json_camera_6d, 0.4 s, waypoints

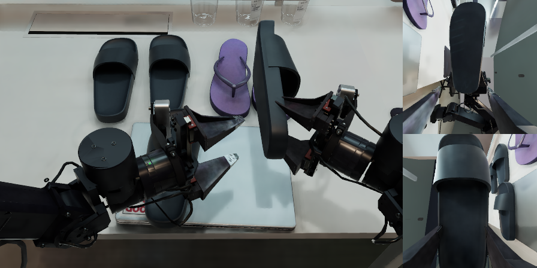R 111 -24 601, -81 -46 37, 0 63 78, 71. L 45 11 574, 89 -36 30, 1 -62 -78, 88. Camera 674, 1 -62 -79
{"right": {"position": [0.111, -0.024, 0.601], "rotation": [0.587, -0.628, 0.510, -0.004, 0.629, 0.778], "gripper": 0.071}, "left": {"position": [0.045, 0.011, 0.574], "rotation": [-0.464, -0.697, 0.546, 0.014, -0.623, -0.782], "gripper": 0.088}}

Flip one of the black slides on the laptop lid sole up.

{"right": {"position": [0.111, -0.024, 0.602], "rotation": [0.587, -0.628, 0.511, -0.001, 0.631, 0.776], "gripper": 0.030}, "left": {"position": [0.092, 0.008, 0.574], "rotation": [-0.467, -0.707, 0.531, 0.019, -0.609, -0.793], "gripper": 0.088}}
